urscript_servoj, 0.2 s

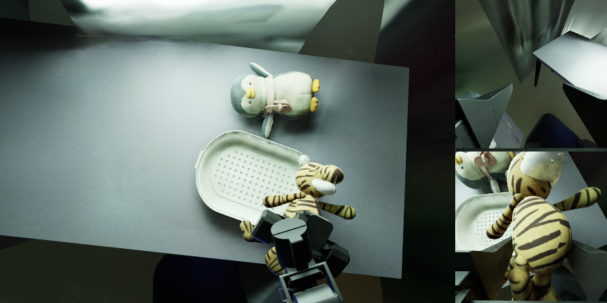R joints -28 63 56 -61 20 39, 182 -413 159, 15 -47 -87, -94 -33 2, 67. L joints 0 70 74 -44 1 1, 356 246 279, 77 -2 -64, -3 -100 0, 86. Camera 360 -332 852, 7 -11 -99, -69 -72 4
servoj([-0.4833, 1.0954, 0.9720, -1.0593, 0.3554, 0.6755]) # right
rq_move(56) # right
servoj([-0.0081, 1.2272, 1.2949, -0.7607, 0.0174, 0.0121]) # left
rq_move(1) # left

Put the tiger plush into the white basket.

servoj([-0.4891, 1.1158, 0.8024, -0.7867, 0.3744, 0.6593]) # right
rq_move(179) # right
